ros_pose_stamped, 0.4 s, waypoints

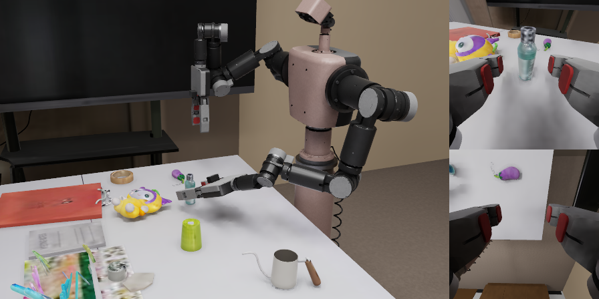R 345 -422 200, 3 1 -100, -3 -100 -1, 106. L 487 -85 61, 36 -85 -39, -92 -39 0, 105. Camera 995 1675 895, -32 -88 -34, -94 34 0
right_pose: {position: {x: 0.3454, y: -0.4225, z: 0.2003}, orientation: {x: -1.000, y: 0.014, z: -0.013, w: 0.007}}
right_gripper: {position: 0.1059}
left_pose: {position: {x: 0.4874, y: -0.0848, z: 0.0607}, orientation: {x: 0.694, y: -0.464, z: 0.459, w: 0.303}}
left_gripper: {position: 0.1052}

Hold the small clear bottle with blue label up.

right_pose: {position: {x: 0.3451, y: -0.4227, z: 0.2003}, orientation: {x: -1.000, y: 0.014, z: -0.011, w: 0.007}}
right_gripper: {position: 0.1060}
left_pose: {position: {x: 0.4882, y: -0.0899, z: 0.0582}, orientation: {x: 0.693, y: -0.464, z: 0.460, w: 0.303}}
left_gripper: {position: 0.0624}
